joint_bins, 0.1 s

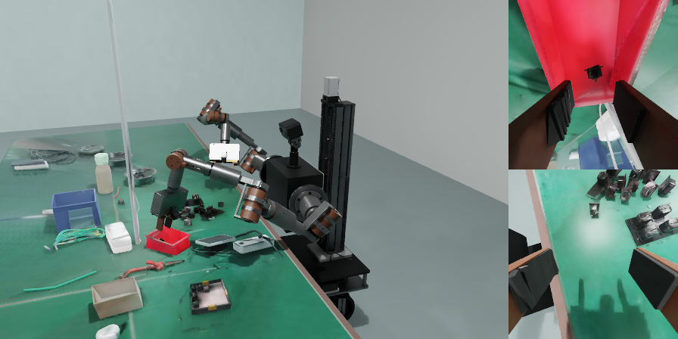R joints 42 61 8 -102 119 73 23, 398 -86 107, 20 55 -81, 95 -31 2, 72. L joints -43 63 35 -46 58 -91 24, 737 322 81, 27 -4 -96, 74 65 18, 38. Torso joints 77. Base. Camera 879 1877 864, -29 -89 -34, -95 31 0

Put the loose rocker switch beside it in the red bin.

128 128 128 128 128 128 128 254 128 138 126 129 121 124 141 135 128 128 128 128
